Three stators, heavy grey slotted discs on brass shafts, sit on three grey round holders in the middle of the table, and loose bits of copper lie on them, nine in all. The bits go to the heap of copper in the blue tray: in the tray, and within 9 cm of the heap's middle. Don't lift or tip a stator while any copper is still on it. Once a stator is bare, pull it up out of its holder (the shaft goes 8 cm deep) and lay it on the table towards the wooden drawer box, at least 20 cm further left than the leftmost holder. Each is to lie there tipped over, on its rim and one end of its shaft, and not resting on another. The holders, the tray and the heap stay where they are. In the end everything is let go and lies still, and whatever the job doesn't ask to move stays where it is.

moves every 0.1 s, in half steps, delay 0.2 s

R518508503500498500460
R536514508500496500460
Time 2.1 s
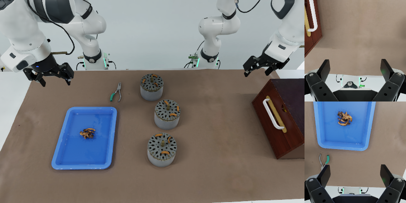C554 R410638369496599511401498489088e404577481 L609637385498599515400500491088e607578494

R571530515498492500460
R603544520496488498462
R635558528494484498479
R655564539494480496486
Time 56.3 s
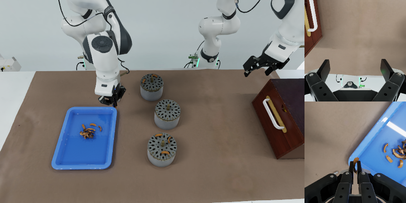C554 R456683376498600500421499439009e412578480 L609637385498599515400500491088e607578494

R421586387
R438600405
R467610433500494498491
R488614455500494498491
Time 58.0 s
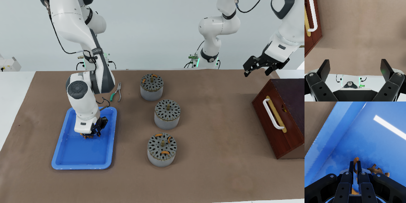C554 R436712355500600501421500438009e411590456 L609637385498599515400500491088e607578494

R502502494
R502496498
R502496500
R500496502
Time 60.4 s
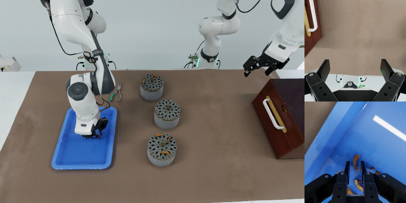C554 R436711354499600501422500437022e411590456 L609637385498599515400500491088e607578494

R563372583498556498500
R583396614498574498500
R591422630500580496500
R584442634500584496500
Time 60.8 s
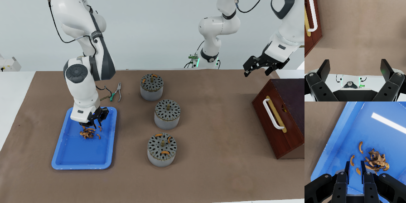C554 R440693359498600501413498451022e411584467 L609637385498599515400500491088e607578494

R575452627500586494500
R569456621498588494500
R569458617498588494500
R573460621498588496500
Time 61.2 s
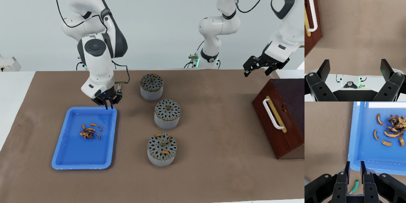C554 R452683375497600501401497486022e411578480 L609637385498599515400500491088e607578494

R577462623498588496500
R583466630498584494500
R584472634498582494500
R575480621498568494500
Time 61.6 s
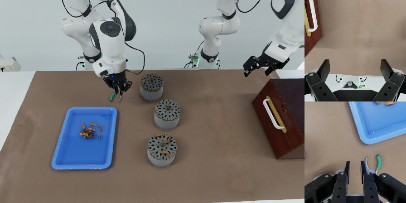C554 R464676395497600501406497535022e410575494 L609637385498599515400500491088e607578494

R566486607498556494500
R549490578500538494500
R536494558500528494500
R523496531500518494500
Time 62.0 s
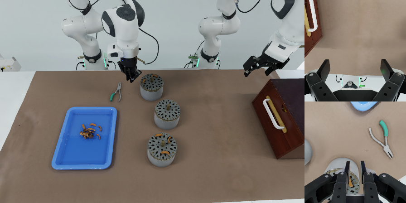C554 R476674412497600500423498563022e408574505 L609637385498599515400500491088e607578494

R515496517502512494500
R512496506502508494500
R510496504502506494500
R510496504500506494500
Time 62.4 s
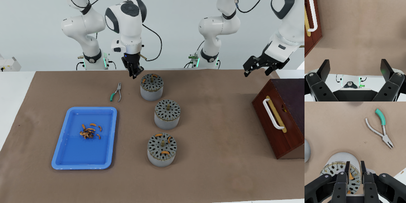C554 R478673417497600500428498569022e407574508 L609637385498599515400500491088e607578494

R512496503500504494500
R508496502500504494500
R506496500
R504496498
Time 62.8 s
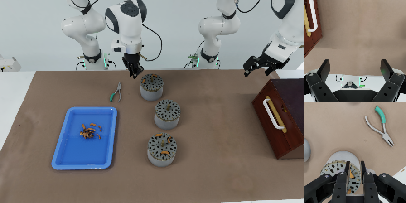C554 R479673418498600501429498570022e407574508 L609637385498599515400500491088e607578494

R500498496
R500500496
R498502496
R498502498
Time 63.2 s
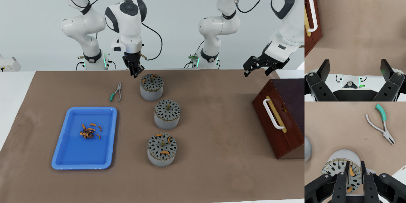C554 R479673418500600501429499571022e407574508 L609637385498599515400500491088e607578494

hold
hold
hold
hold
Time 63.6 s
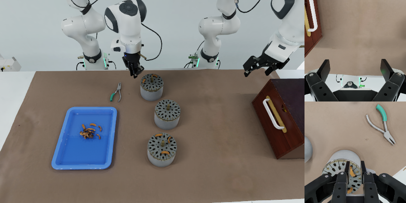C554 R479673418500600501430500571022e407574508 L609637385498599515400500491088e607578494

R516502511500498502525
R531504523500498502525
R554514540500500500525
R572522553500500500512
R564546547
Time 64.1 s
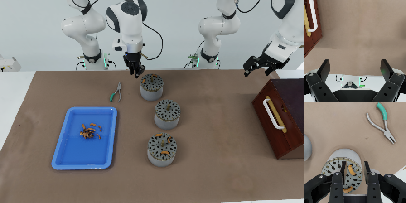C554 R481673420500600500429500571040e408574509 L609637385498599515400500491088e607578494

R553566536
R533578519
R522582507
R516572499
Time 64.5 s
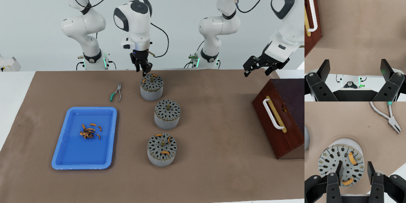C554 R489678427500600499429501571047e409574509 L609637385498599515400500491088e607578494

R516560497
R516546497
R516536497
R514526499
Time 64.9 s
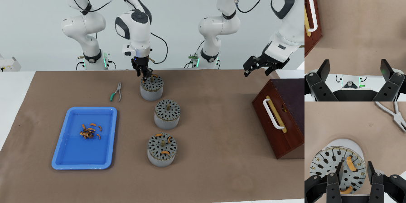C554 R489687427501600500430501571047e411574506 L609637385498599515400500491088e607578494

R514518499
R514514499
R514512499
R514512497
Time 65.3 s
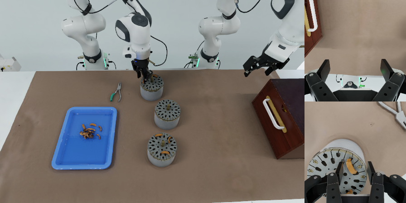C554 R489689427501600500430501571047e411574504 L609637385498599515400500491088e607578494

R512512497
R512510497
R510508494
R508502494
R506498494
R502496494
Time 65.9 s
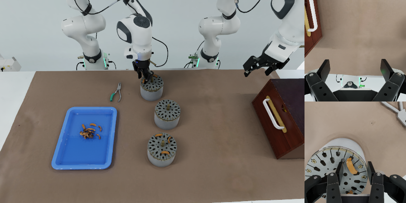C554 R491691428500600500429500571047e412574503 L609637385498599515400500491088e607578494

R498496498
R496496500
R494498504
R496498504
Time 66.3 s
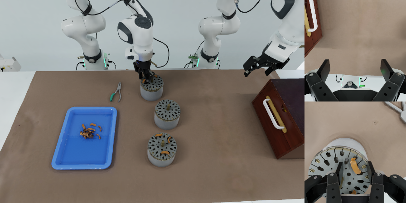C554 R492691427500600500429500571047e413575501 L609637385498599515400500491088e607578494

R496498504
R496498504
R496498504
R496498502
R496498502
R496498500
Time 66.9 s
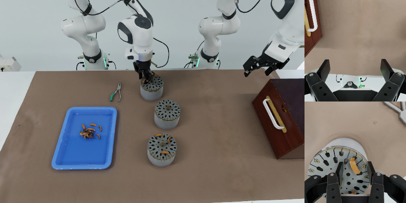C554 R492691427500600501429500571047e413575501 L609637385498599515400500491088e607578494

R498496500
R498496500
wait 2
R498496500500500500460
R498496500500500500460
R498496500500500500460
R498498500500500500470
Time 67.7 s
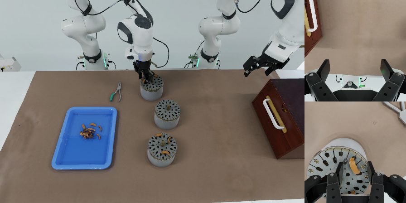C554 R491691427500600501429499571039e413574501 L609637385498599515400500491088e607578494

R500500500500500500486
R500500500500500500490
R500502500500500500490
R500502500500500500490
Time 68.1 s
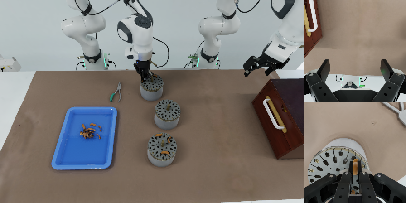C554 R491691427500600501429499571010e412574502 L609637385498599515400500491088e607578494

R500482500
R500462500
R494422496
R488388492
R448398460
R411420430
R376464405
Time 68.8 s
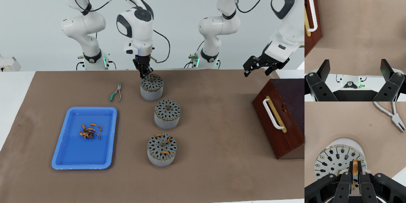C554 R490680426498600500430499571010e410574505 L609637385498599515400500491088e607578494

R359498390
R357526386
R357542388
R363554388
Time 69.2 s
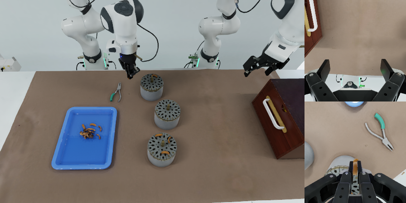C554 R472672412500600500430500572010e407574508 L609637385498599515400500491088e607578494

R369564384
R371572380
R371576378
R371576374
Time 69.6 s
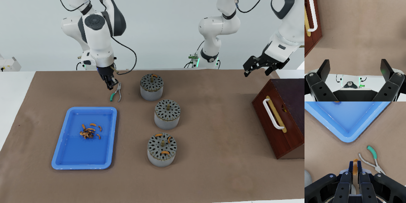C554 R448676397500600501431499572010e406574502 L609637385498599515400500491088e607578494

R371574370
R373572369
R377572369
R397586386
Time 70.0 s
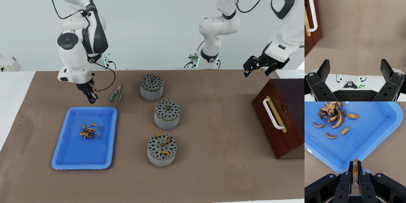C554 R427685381500600501430500572010e405575491 L609637385498599515400500491088e607578494

R414600400
R447612428
R474618449
R493606466
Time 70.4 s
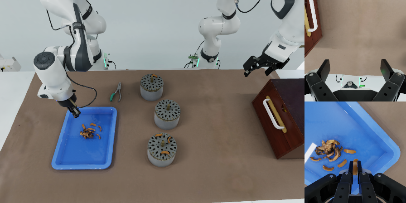C554 R410694368500600501431499572010e404579477 L609637385498599515400500491088e607578494

R501594476
R501572482
R503558484
R503542486
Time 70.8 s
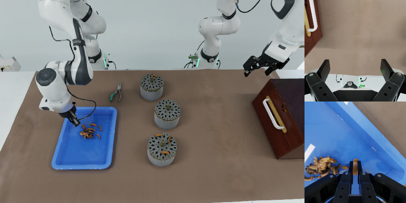C554 R408708364499600502430498572010e405583467 L609637385498599515400500491088e607578494

R503530488
R503524488
R503522488
R503522488
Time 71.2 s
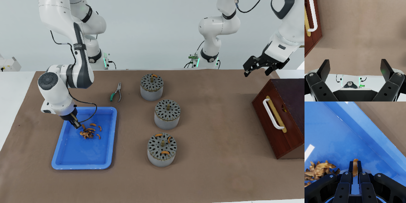C554 R408711364499600502430498572010e405584465 L609637385498599515400500491088e607578494

R502522490
R502522490
R502518494
R502510496
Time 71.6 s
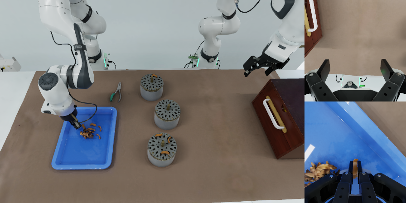C554 R408712363499600501430499571010e405584464 L609637385498599515400500491088e607578494

R504502496
R504496496
R504494498
R502496500
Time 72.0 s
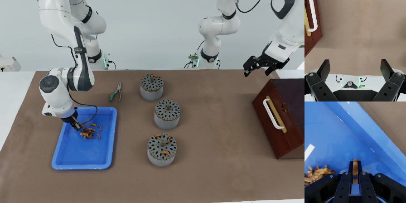C554 R408714363499600501429499571010e405585463 L609637385498599515400500491088e607578494

R502498504
R500498504
R500498504
R500498504
R500498504
R500498504
R500498504
R500498504
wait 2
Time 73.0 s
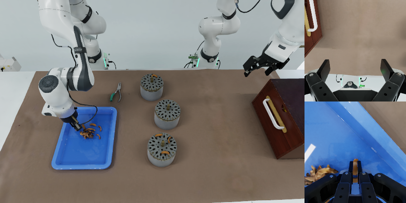C554 R408714362500600501429500571010e405585463 L609637385498599515400500491088e607578494

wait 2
R500498502500500500514
R500496502500500500512
R500478500500500500512
R500460500500500500505
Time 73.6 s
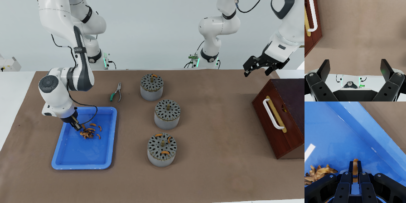C554 R408714362500600501429499571014e405585463 L609637385498599515400500491088e607578494

R506420504
R510388508498498500500
R543376536498476502500
R575378561498454502500
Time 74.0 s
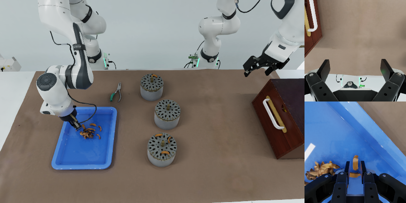C554 R408708362500600501429499571022e405584466 L609637385498599515400500491088e607578494

R601404584498436504500
R610432597498426506500
R602456598496422508500
R588466594496420510500
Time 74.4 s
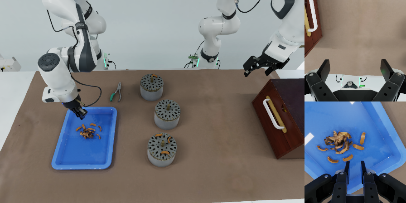C554 R420690368501600501415500553022e405579477 L609637385498599515400500491088e607578494

R576470587496418510500
R571470583496418510500
R569468577496418510500
R569468575494418510500
